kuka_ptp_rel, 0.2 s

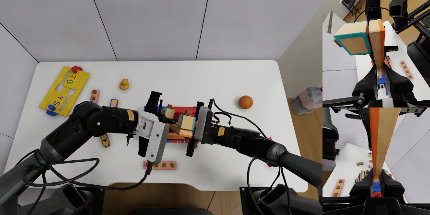R joints 33 80 -28 -53 -49 6, 220 -5 250, 32 93 -17, 88 -22 42, 15. L joints -44 74 -67 -31 51 83, 191 4 316, 14 -71 -69, -88 23 -42, 16. Camera 12 8 854, 40 3 -92, 0 -100 -4

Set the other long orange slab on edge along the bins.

R: PTP_REL {A1 0.00, A2 -0.07, A3 -0.05, A4 -0.14, A5 0.13, A6 0.09}
R: GRIP(38.1)
L: PTP_REL {A1 0.04, A2 0.00, A3 -0.12, A4 0.01, A5 0.23, A6 0.04}
L: GRIP(0.0)
